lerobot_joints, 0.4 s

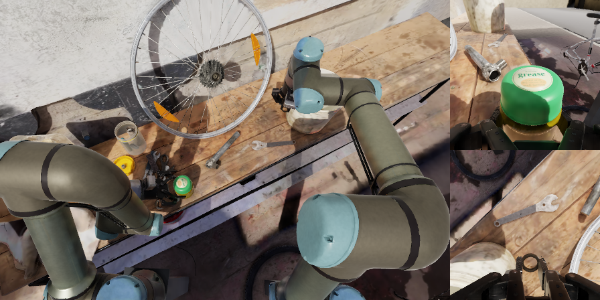R joints 90 -70 84 -112 -92 14, 659 -181 208, 12 -2 -99, 23 97 1, 23. L joints 88 -55 149 -213 -145 -123, 372 208 34, 25 -83 -51, -96 -28 0, 73. Camera 72 40 991, 45 0 -90, 4 -100 1
{"right_j1.pos": 89.9, "right_j2.pos": -69.5, "right_j3.pos": 84.4, "right_j4.pos": -112.3, "right_j5.pos": -91.9, "right_j6.pos": 13.7, "right_grip.pos": 26, "left_j1.pos": 87.7, "left_j2.pos": -55.4, "left_j3.pos": 149.1, "left_j4.pos": -213.1, "left_j5.pos": -144.5, "left_j6.pos": -123.2, "left_grip.pos": 83}

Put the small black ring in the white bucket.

{"right_j1.pos": 82.5, "right_j2.pos": -68.3, "right_j3.pos": 73.7, "right_j4.pos": -105.5, "right_j5.pos": -87.4, "right_j6.pos": -15.2, "right_grip.pos": 0, "left_j1.pos": 87.7, "left_j2.pos": -55.3, "left_j3.pos": 149.1, "left_j4.pos": -213.1, "left_j5.pos": -144.5, "left_j6.pos": -123.2, "left_grip.pos": 37}
